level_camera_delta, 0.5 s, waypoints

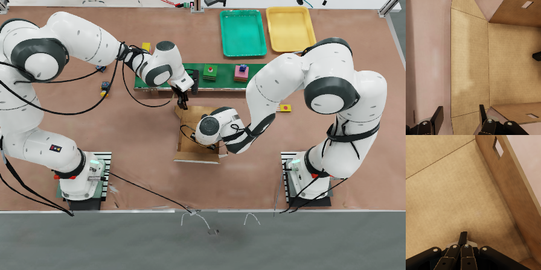R 10 1108 333, -6 99 12, 86 11 -50, 0. L -71 1050 525, 17 96 -20, -6 -20 -98, 53. Camera 1124, 1 95 33, 100 -1 0

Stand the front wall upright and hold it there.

R502508495498499499500 L508508502502501500501
